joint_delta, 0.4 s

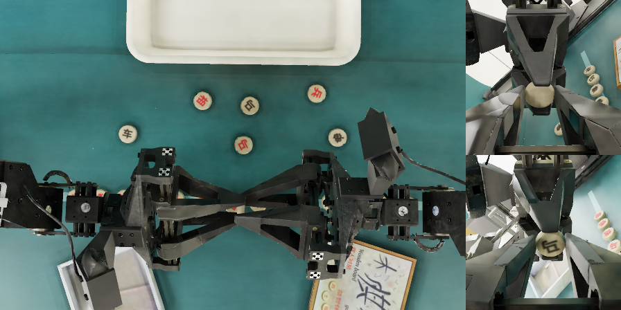R joints 7 17 53 7 -69 43, -29 -10 141, 0 100 -1, 71 -1 -71, 22. L joints -7 19 52 -7 -72 48, -33 7 143, 0 -100 1, -70 -1 -71, 22. Camera -10 2 863, 5 1 -100, 2 -100 -1

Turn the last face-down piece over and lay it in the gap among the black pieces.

R500500500501501500489 L500500500501500500514
